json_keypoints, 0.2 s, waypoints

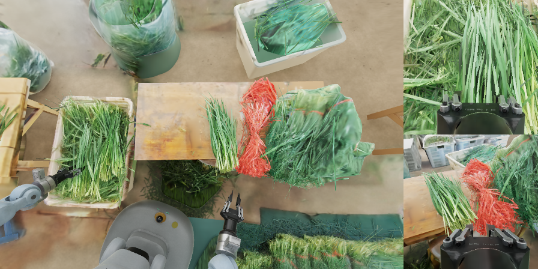R 472 -321 658, 79 0 -61, -1 -100 0, 26. L 284 521 410, 46 -4 -89, 27 -95 18, 57. Camera 544 -134 1495, 15 5 -99, 35 -94 0
{"right": {"points": [377.1, -320.7, 732.1, 472.1, -298.1, 658.5, 471.7, -344.4, 658.5]}, "left": {"points": [229.6, 525.4, 516.8, 294.6, 484.6, 416.9, 274.1, 557.3, 403.3]}}

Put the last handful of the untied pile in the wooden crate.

{"right": {"points": [377.2, -320.8, 732.2, 472.1, -298.2, 658.5, 471.7, -344.4, 658.5]}, "left": {"points": [229.7, 525.5, 516.8, 294.9, 483.9, 417.1, 274.0, 558.1, 403.2]}}
